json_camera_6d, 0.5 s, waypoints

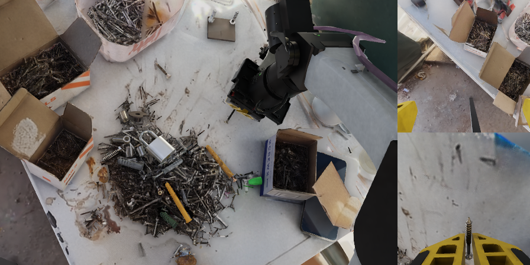R 71 -49 768, -37 20 91, 82 53 22, 5. L -347 -230 433, -6 -16 99, 94 32 10, 94. Camera 718, 21 -34 -92
{"right": {"position": [0.071, -0.049, 0.768], "rotation": [0.440, -0.822, 0.360, 0.818, 0.533, 0.218], "gripper": 0.005}, "left": {"position": [-0.347, -0.230, 0.433], "rotation": [0.328, -0.936, -0.132, 0.943, 0.316, 0.104], "gripper": 0.094}}

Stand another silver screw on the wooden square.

{"right": {"position": [0.071, -0.143, 0.763], "rotation": [0.332, -0.886, -0.324, 0.914, 0.218, 0.341], "gripper": 0.000}, "left": {"position": [-0.347, -0.230, 0.433], "rotation": [0.328, -0.936, -0.132, 0.943, 0.316, 0.104], "gripper": 0.094}}
